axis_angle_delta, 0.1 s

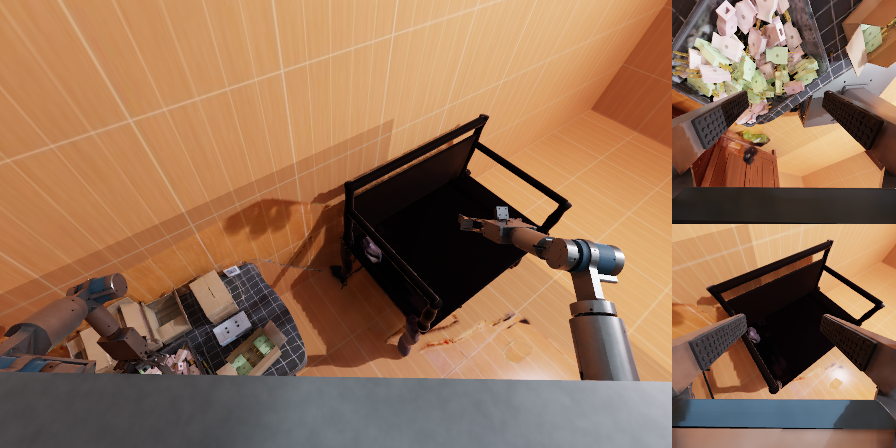R 638 -399 465, 76 1 -65, 1 -100 -1, 93. L 258 531 164, -30 -20 -93, 4 -98 20, 92. Base. Camera 53 1 1189, 61 1 -79, 1 -100 0

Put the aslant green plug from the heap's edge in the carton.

right position: 0.0 0.0 0.0; rotation: 0.20 -0.97 -0.17 0.1
left position: 0.0 0.0 0.0
base: 0.9 -0.2 -0.7
